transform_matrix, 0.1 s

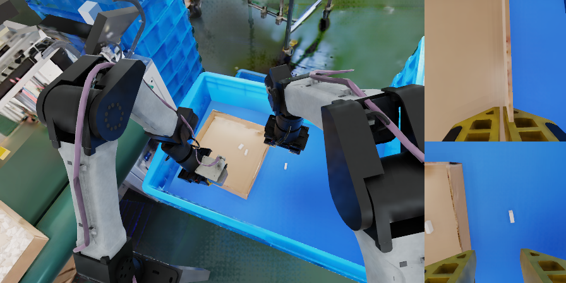R 396 -12 115, 4 2 -100, -12 -99 -2, 35. L 278 166 50, -10 -45 -89, -99 16 3, 2. Camera 80 -20 744, 40 28 -87, 30 -94 -16
right matrix: 0.992 -0.117 0.035 0.396 -0.118 -0.993 0.018 -0.012 0.033 -0.022 -0.999 0.115; gripper: 0.035
left matrix: -0.130 -0.987 -0.097 0.278 -0.876 0.160 -0.455 0.166 0.464 0.026 -0.885 0.050; gripper: 0.002

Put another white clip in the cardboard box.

right matrix: 1.000 0.000 -0.009 0.380 0.000 -1.000 -0.002 -0.032 -0.009 0.002 -1.000 0.070; gripper: 0.036
left matrix: -0.116 -0.991 -0.068 0.282 -0.878 0.134 -0.460 0.168 0.465 0.006 -0.885 0.052
